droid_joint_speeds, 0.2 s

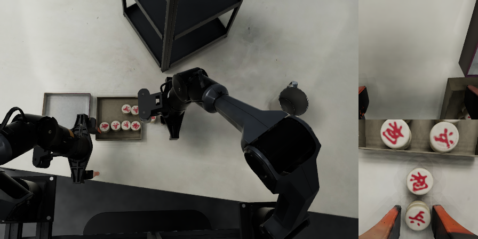R joints 37 117 -69 16 45 -71, 250 -11 21, -6 19 -98, 98 18 -3, 35. L joints -33 73 -20 -30 36 -103, 127 157 29, 6 -31 -95, 99 13 2, 100. Camera -2 0 858, 28 -6 -96, 11 -99 9

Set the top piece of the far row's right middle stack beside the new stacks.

[-0.01, -0.09, -0.06, -0.04, 0.15, 0.05, 0.65, -0.02, 0.01, -0.01, 0.00, -0.01, -0.02, 0.00]
